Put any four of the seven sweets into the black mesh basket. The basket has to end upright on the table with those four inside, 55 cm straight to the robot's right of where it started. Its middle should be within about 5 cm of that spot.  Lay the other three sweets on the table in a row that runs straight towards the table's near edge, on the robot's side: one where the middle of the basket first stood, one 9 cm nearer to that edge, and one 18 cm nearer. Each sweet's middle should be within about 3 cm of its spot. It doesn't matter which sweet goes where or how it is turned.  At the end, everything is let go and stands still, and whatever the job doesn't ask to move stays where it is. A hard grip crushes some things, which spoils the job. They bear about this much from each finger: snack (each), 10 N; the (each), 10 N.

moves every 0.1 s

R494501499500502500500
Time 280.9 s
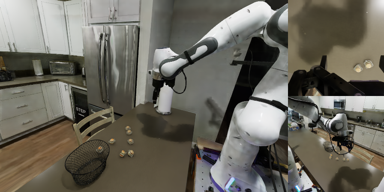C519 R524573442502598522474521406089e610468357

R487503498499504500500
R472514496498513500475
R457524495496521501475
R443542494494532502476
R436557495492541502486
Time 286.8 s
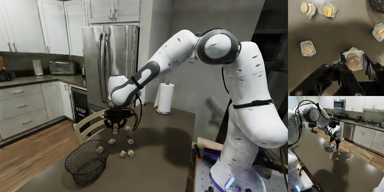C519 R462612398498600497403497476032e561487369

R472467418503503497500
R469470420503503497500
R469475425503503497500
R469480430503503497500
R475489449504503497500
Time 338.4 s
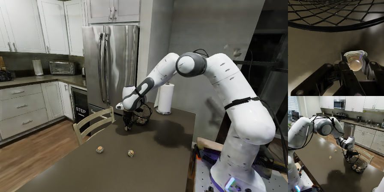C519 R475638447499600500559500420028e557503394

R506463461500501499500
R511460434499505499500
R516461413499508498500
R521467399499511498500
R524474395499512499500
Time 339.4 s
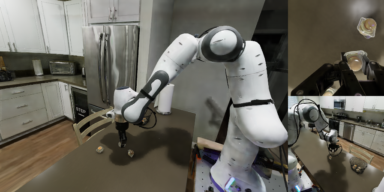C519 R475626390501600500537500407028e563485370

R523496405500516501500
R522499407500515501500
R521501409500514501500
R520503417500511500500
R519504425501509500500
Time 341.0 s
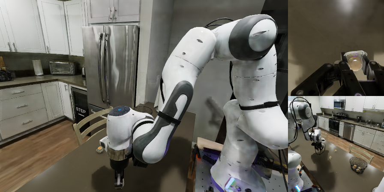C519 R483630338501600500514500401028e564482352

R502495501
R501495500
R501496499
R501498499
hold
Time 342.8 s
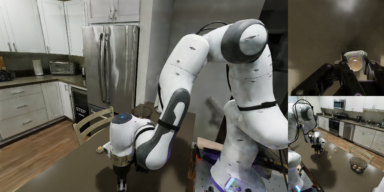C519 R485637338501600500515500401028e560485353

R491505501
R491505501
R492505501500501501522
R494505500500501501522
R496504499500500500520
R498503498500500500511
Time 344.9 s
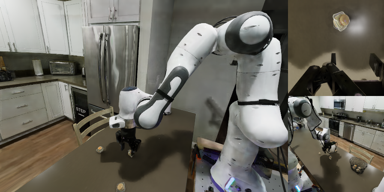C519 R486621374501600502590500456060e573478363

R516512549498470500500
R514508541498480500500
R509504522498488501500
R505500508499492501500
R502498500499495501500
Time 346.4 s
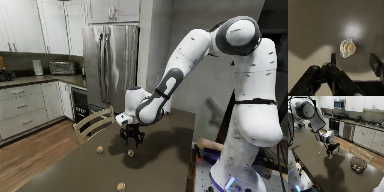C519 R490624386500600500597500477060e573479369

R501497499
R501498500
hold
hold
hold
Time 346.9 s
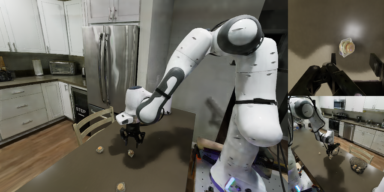C519 R490623386500600500597500477060e574478369

hold
R500506500
R500512501
R499526501
R498538502
R497542503
R497541503
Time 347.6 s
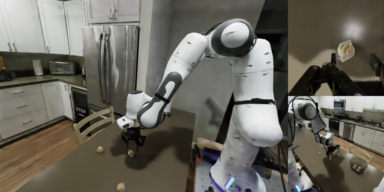C519 R492631386499600499597500477060e570481370

R495534503
R493526503
R491517503
R490511503
R490508503
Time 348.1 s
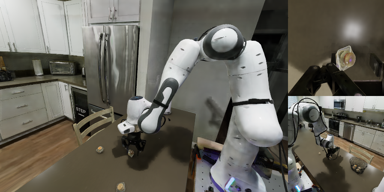C519 R492637386500600498598500478060e566484373

R491507503
R492506502
R495506501
R497504501500500499468
R500502501500500499468
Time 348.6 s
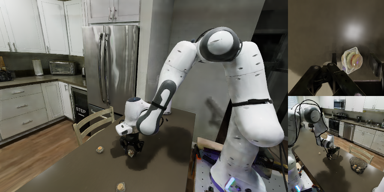C519 R490639386500600500597500478053e563486373

R501500501500500499470
R502498500500500500480
R502498500500500500489
R502498499
R502490498
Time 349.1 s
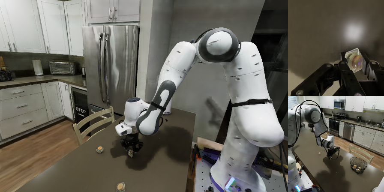C519 R490639387500600500597500477028e563486373

R501483498
R495472489500502500500
R489461479500504499500
R481462464499519499500
R474466452499533499500
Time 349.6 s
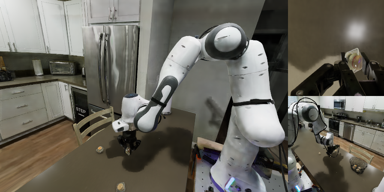C519 R485631382499600501595501468028e565483369

R470478445499547499500
R468488442498556498500
R467497445498561498500
R466503448498563498500
R465509450498558498500
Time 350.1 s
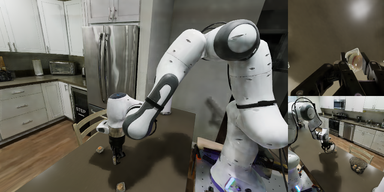C519 R473626360498600501551502414028e563484359

R464512451498553498500
R470511461498536498500
R476509471498522498500
R486506485499511497500
R493504495499506497500
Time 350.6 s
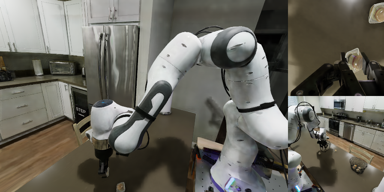C519 R463629347498600501517501401028e556489353

R497502500499504497500
R500501500498503498500
R501501499498502498500
R502501497498501498500
R502501498
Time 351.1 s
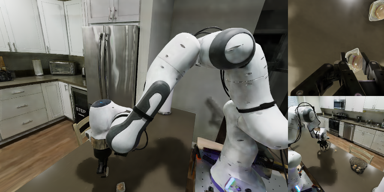C519 R463629348499600501513501401028e555490353

R501501498
hold
hold
hold
hold
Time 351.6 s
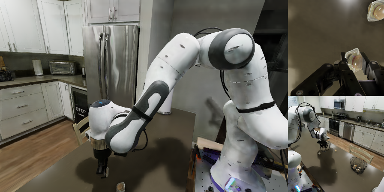C519 R463629347500600500513500401028e555490353

hold
hold
R500507500
R500515500
R500522500
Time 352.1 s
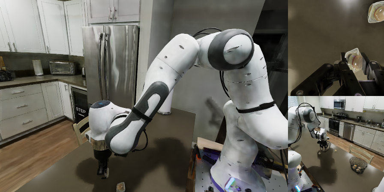C519 R464631347501600500514500401028e554491353

R498527500
R495524500
R494520500
R493513500
R493506500
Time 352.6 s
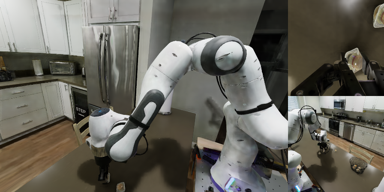C519 R465638347503600499514499401028e551494353

R494502501
R494500501
R495500501
R496500501
R497501501501500502522
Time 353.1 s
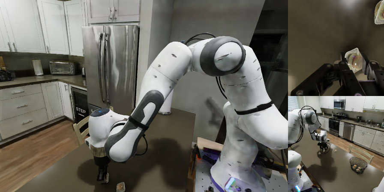C519 R463638347501600499514499401028e550495353

R499502501501500501522
R501502501501500501520
R501501501501500500511
R502492501
R502484502
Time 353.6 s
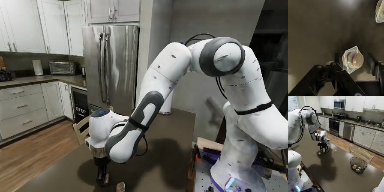C519 R462639347500600499514499401051e551494353

R500460505
R499437508
R496423519500502499512
R494417530500503498512
R488435546500504498511
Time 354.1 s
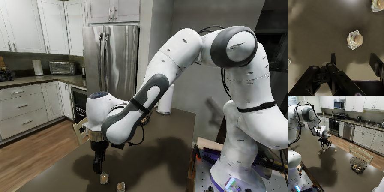C519 R458619352498600501512501401062e557489354

R483456558499504497500
R475489569498505497500
R468513576498505496500
R465531573497505496500
R463541567497504496500
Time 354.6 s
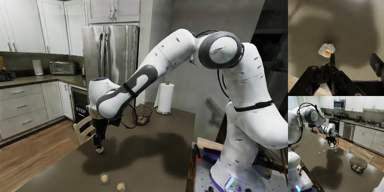C519 R449615379498600503506503400063e554491362

R468537548497502497500
R474529533497501497500
R482515515497500498500
R488503504496500498500
R494496498496500498500
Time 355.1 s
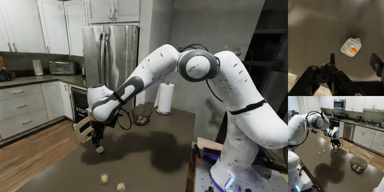C519 R442625390498600503504503400063e545502367

R497494497496500498500
R499494497497500498500
R500496497497500498500
R500497498497500498500
R500499498
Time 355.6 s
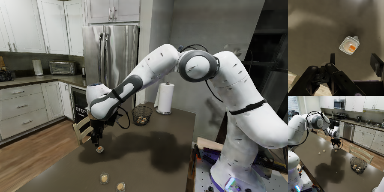C519 R441624390500600501504501400063e545503367

hold
hold
hold
hold
hold
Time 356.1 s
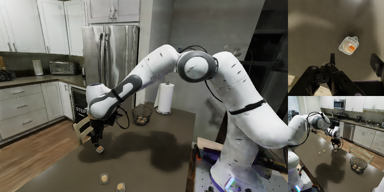C519 R441624390501600500504499400063e545503368

hold
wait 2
R502503500500512500500
R503507500500523500500
R504511500501539500500
R505516500502550500500
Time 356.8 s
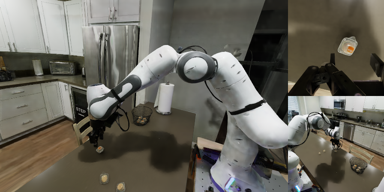C519 R442626389501600497482498402063e544504368

R504522500503544500500
R502526499503534500500
R501529500503521501500
R500530502503513501500
R499525504503508502500
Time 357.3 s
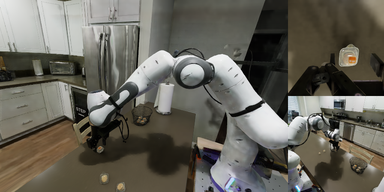C519 R443634388502600497452498412063e542507366

R498521504503506502500
R497512504503504502500
R497506503503504502500
R496502503503504502500
R496500503503504502500
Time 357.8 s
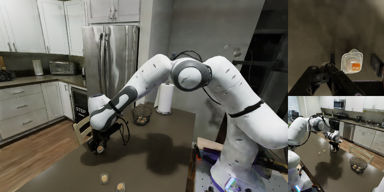C519 R443639388502600497450499413063e540510366

R496500503503503502500
R496500503503503502500
R497501502503503502468
R499502501502502501468
R501502500501501500470
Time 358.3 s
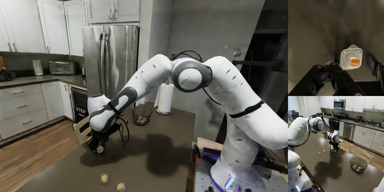C519 R442639389500600500448500415047e540510365

R502502500501500500479
R502500501500500500489
R502500501
R503493500
R502485498
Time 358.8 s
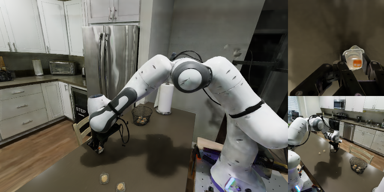C519 R442639389500600500448500415031e540510364

R502472489
R502460479
R503460457
R507466438
R510481426500499497500
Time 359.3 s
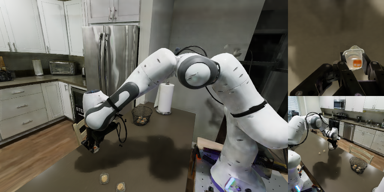C519 R439630378497600500447498415031e542506360

R512493423500499497500
R513499439500499496500
R511500459501499497500
R509497482
R507495497
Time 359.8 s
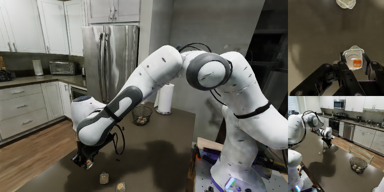C519 R440631357499600500448499415031e543504351

R506494503
R506494504
R506494503
R506494502
R505495500
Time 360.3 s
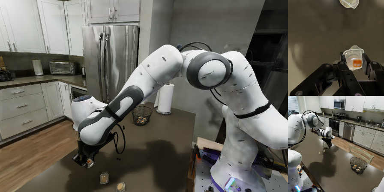C519 R441630359500600501448501414031e544503352

R504496498
R503498498
R502500498
R502501499
hold
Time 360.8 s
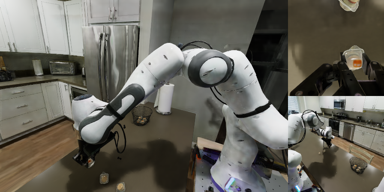C519 R442629358500600500448500414031e544502352

hold
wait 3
R498508500
R498516500
R498524500
R497529500
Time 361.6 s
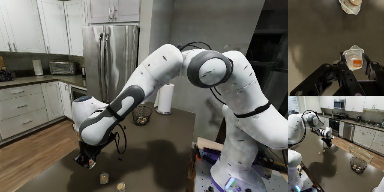C519 R444631358502600500448501414031e544503352

R495528501
R491525501
R489517501500501503500
R488511500500500503500
R487507500500500504500
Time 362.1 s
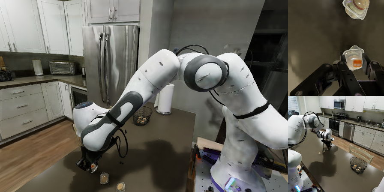C519 R445637358503600500448502415031e542506352

R487506500500500504500
R487506500500500503500
R488506500500500503500
R489506500499500503522
R492505500499500502522
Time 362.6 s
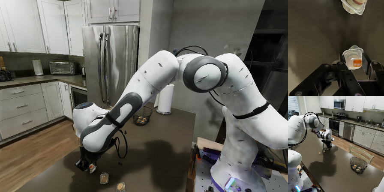C519 R443638358501600500448501414037e542506352

R495504500499500501520
R497501500500500500511
R499493499
R501486498
R508468495
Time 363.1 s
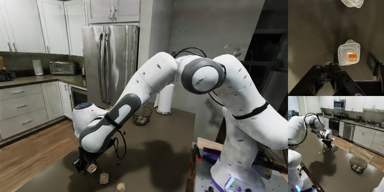C519 R441638358499600500448500415053e542507353

R516451491
R531432484500498498536
R546419477500496497536
R562416471500495497534
R573417468501494497525
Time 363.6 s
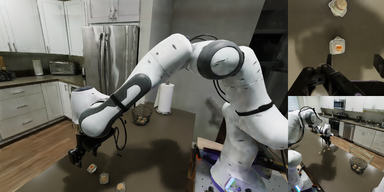C519 R444616352497600499451497413077e551495351

R577428470501494496516
R577439473502495496508
R566457482502497496500
R555471489502498497500
R542485496502499497500
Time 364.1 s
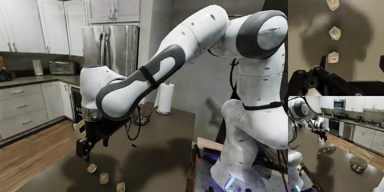C519 R458597343498600498456497410089e568480350

R532494500502500497500
R526498502502500497500
R522500502502500497500
R520499502502500497500
R519498502502500497500
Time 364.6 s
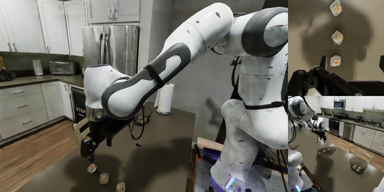C519 R463596343499600499456498410089e572478350

R516497501
R512496500
R507497501
R503498501
hold
